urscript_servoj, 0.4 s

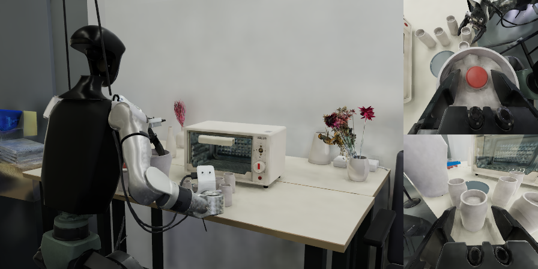R joints 14 -35 -14 12 36 -20 65, 193 -217 27, 70 69 -21, 70 -72 -2, 60. L joints -79 41 -49 -27 -55 63 -33, 194 -59 123, -13 -68 -73, -98 18 1, 51. Camera -730 -816 412, 83 53 -18, 54 -84 0
servoj([0.2384, -0.6153, -0.2422, 0.2022, 0.6253, -0.3480, 1.1355]) # right
rq_move(66) # right
servoj([-1.3749, 0.7179, -0.8582, -0.4770, -0.9586, 1.0977, -0.5744]) # left
rq_move(95) # left

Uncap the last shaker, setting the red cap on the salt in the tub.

servoj([0.2941, -0.6434, -0.2815, 0.1655, 0.6727, -0.3367, 1.1592]) # right
rq_move(64) # right
servoj([-1.4173, 0.7798, -0.7880, -0.4798, -1.0201, 1.1075, -0.6332]) # left
rq_move(59) # left
